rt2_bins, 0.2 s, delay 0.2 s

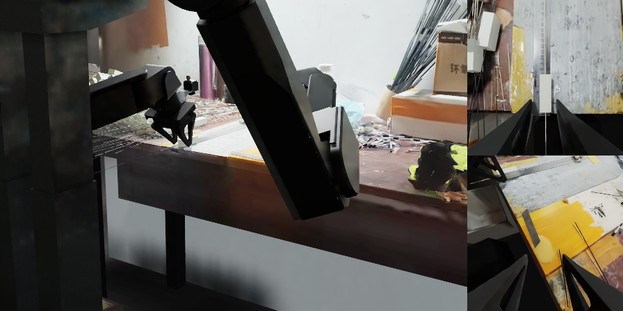R 465 -40 60, 39 52 -76, 87 -48 11, 55. L 468 216 19, 46 0 -89, 1 -100 0, 39. Camera -688 -714 384, 80 54 -26, 56 -83 1

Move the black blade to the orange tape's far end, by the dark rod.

0 128 136 126 126 133 139 141 126 128 136 127 127 129 101
